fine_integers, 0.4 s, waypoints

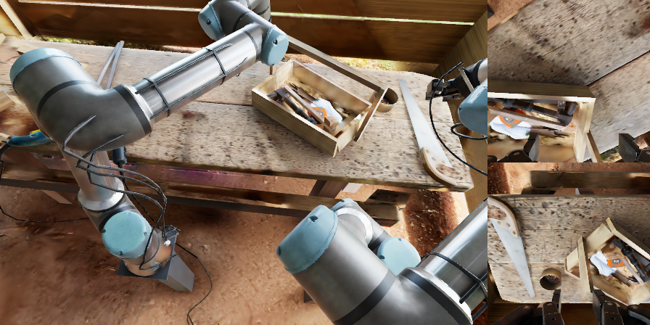R 380 -424 432, 50 0 -87, 0 100 0, 40. L 590 43 342, 27 -13 -95, 51 86 2, 87. Camera -180 44 963, 50 3 -86, 9 -100 2
38036,-42363,43159,-52,26167,-48,3988,58994,4309,34214,7561,27416,-817,8749

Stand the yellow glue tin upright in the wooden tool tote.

38041,-42350,43167,-44,26173,-58,4008,53329,20956,39979,4656,27373,-501,8760
